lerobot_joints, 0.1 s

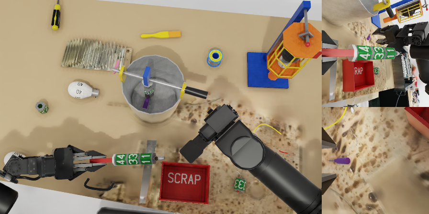R joints -31 -36 56 -106 68 5 92, 415 -161 68, 25 -22 -94, 66 75 0, 41. L joints 33 46 3 -113 14 -17 -56, 261 175 136, 21 -91 -37, -97 -15 -18, 12. Camera 159 1 1087, 27 3 -96, 10 -99 0
{"right_j1.pos": -31.2, "right_j2.pos": -35.8, "right_j3.pos": 56.0, "right_j4.pos": -105.8, "right_j5.pos": 67.7, "right_j6.pos": 5.0, "right_j7.pos": 92.4, "right_grip.pos": 38, "left_j1.pos": 33.3, "left_j2.pos": 46.2, "left_j3.pos": 3.0, "left_j4.pos": -113.2, "left_j5.pos": 13.6, "left_j6.pos": -16.7, "left_j7.pos": -55.9, "left_grip.pos": 11}

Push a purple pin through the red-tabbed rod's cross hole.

{"right_j1.pos": -31.0, "right_j2.pos": -34.7, "right_j3.pos": 56.6, "right_j4.pos": -101.4, "right_j5.pos": 68.3, "right_j6.pos": 5.1, "right_j7.pos": 89.2, "right_grip.pos": 30, "left_j1.pos": 33.3, "left_j2.pos": 46.2, "left_j3.pos": 3.0, "left_j4.pos": -113.2, "left_j5.pos": 13.6, "left_j6.pos": -16.7, "left_j7.pos": -55.9, "left_grip.pos": 0}
